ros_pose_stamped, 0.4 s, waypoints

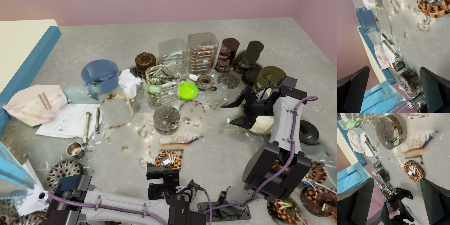R 314 -267 235, 51 53 -67, -46 -49 -74, 75. L 106 39 177, 85 6 -53, -53 -1 -85, 83. Camera -85 -5 837, 57 -3 -82, -6 -100 0
right_pose: {position: {x: 0.3144, y: -0.2672, z: 0.2349}, orientation: {x: -0.850, y: 0.337, z: -0.154, w: 0.374}}
right_gripper: {position: 0.0753}
left_pose: {position: {x: 0.1058, y: 0.0395, z: 0.1765}, orientation: {x: -0.631, y: 0.605, z: -0.327, w: 0.360}}
left_gripper: {position: 0.0829}

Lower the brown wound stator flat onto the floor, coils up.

finished: true
